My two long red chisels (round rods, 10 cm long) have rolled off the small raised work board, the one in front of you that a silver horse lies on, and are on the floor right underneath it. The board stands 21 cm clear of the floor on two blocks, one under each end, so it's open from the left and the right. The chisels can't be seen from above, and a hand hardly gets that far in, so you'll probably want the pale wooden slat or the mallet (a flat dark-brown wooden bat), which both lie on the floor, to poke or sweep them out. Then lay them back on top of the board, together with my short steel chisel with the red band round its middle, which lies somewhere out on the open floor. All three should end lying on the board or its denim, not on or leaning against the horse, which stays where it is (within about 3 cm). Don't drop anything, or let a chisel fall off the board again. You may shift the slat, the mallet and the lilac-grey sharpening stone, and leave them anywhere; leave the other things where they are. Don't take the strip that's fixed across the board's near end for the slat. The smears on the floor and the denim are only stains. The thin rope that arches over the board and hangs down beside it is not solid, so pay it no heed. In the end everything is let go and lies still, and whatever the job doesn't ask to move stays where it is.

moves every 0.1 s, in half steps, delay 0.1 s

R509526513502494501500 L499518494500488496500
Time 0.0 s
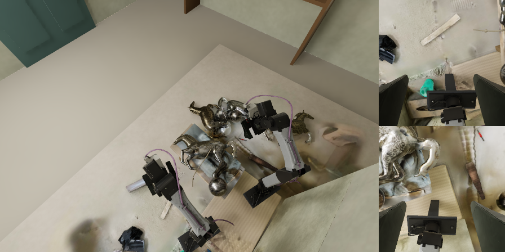C562 R588743370473588539585503553087 L472744302476588540585499552087

R517552525503488499500 L495536490498476492500
R520558525503484502500 L496542488499470490500
R518554521503482502493 L496538488501466491500
R512550522505480503493 L495534485503464492500
R510554525505478503495 L494534484504462490500
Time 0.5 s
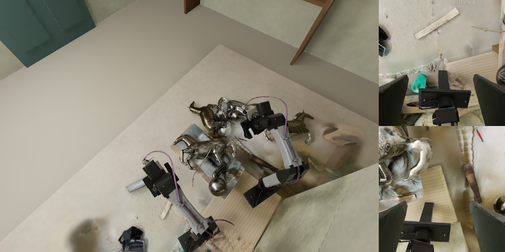C562 R592756376473589536583502556083 L472752302479591535579495561087

R506536516503482502500 L494522487504470493500
R505538518501482503500 L495522490503470492500
R506550528502482504500 L495528492503470492500
R510570533498482503500 L494536491501468491500
R508558521494486501500 L494526491502472494500
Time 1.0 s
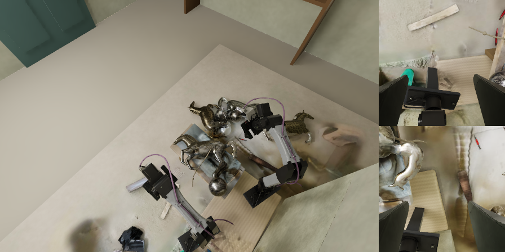C562 R595767382470589534577502563080 L472760300480593530568491573087

R507556523496484502493 L493530493503472492500
R508558529501482503493 L490540494499468490500
R511570531498482503500 L492550490497466486500
R512580529496480502500 L493558493496464483500
R513578532498480503500 L492566495496462481500
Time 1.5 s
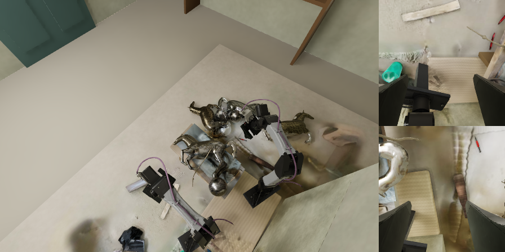C562 R598781388469590529572503569073 L471768299483595525554488583087

R512570529501480503500 L493566496494464480500
R512570529501480503492 L497562498497464479500
R511572531501480503492 L498558499500464481500
R512570529500480504500 L500552500502464482500
R513572527500480504500 L501552498500464481500
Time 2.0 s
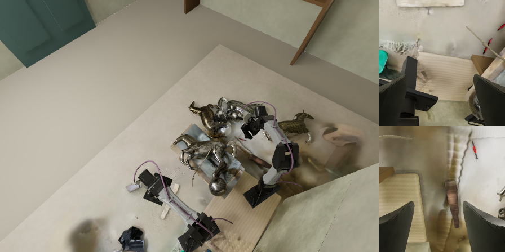C562 R601797395467591525566503575066 L470781298489598518535487593087

R511572531500480504500 L501554498500462481500
R509570530500480504500 L501552498500464481500
R511566538502480504493 L502554497500464481500
R513560551507480504493 L501554498500462481500
R512550555511480505500 L501552498500464481500
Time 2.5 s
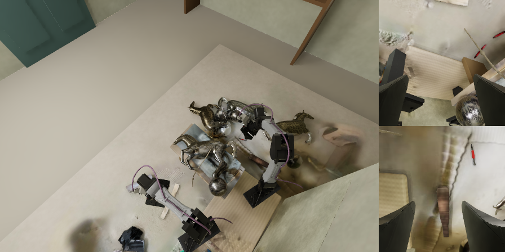C562 R605812400465592520558505581061 L470791297495599514515487598087

R512548560511480505500 L501552498500464481500
R512548562511480505500 L501552498500464481500
R512550560511482505500 L502552497500464481500
R512556555510482504492 L502552497500464481500
R514558556508480503492 L502554497500464481500
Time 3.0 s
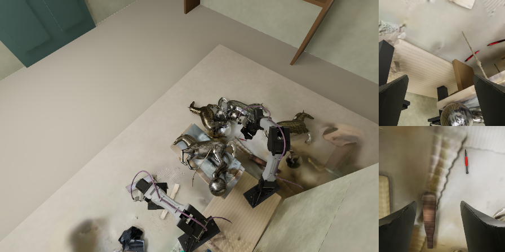C562 R608826407463591517550504586059 L470800296501599511496489599087

R513556558510482504500 L503552499500464481500
R513558558510482504500 L504552498499464480500
R511562557508482505500 L504552498499462480500
R511560557508482505500 L502550497500464481500
R506564549508486505500 L502550497499464483500
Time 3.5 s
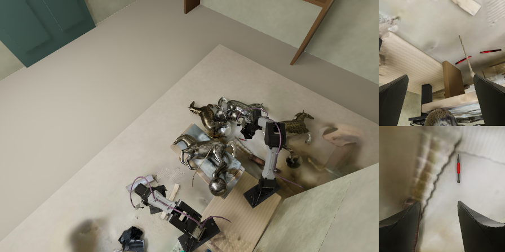C562 R612842414462592512541505591051 L469812295510599509474494596087

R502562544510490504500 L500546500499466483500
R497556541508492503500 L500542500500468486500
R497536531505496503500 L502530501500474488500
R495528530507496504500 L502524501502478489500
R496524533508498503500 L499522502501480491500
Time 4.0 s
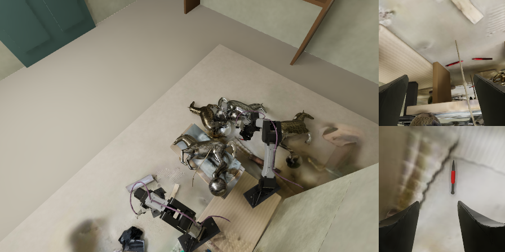C562 R613855418462592510537505593051 L469819294515598509459498591087

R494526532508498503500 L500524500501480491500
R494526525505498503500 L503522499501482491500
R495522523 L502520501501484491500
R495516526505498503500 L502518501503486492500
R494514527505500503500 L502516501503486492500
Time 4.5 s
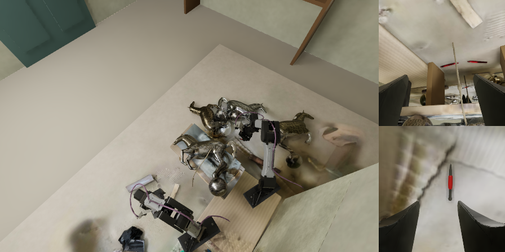C562 R613861419462592510537505593051 L468823294517598509452500588087

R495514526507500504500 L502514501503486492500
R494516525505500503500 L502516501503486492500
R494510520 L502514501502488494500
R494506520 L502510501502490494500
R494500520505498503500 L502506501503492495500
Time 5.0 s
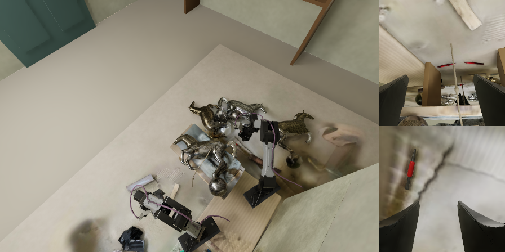C562 R613864420462592511537504593051 L468825294519598510449501586087

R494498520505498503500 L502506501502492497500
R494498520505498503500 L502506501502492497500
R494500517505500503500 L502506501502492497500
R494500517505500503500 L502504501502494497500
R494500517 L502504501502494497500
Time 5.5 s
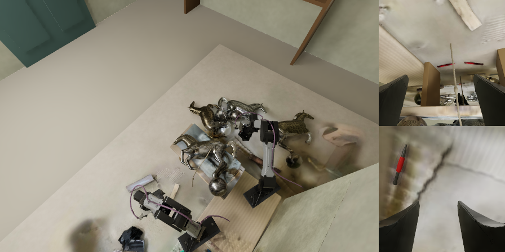C562 R613864421462592511537504593051 L468825294519598510448501586087

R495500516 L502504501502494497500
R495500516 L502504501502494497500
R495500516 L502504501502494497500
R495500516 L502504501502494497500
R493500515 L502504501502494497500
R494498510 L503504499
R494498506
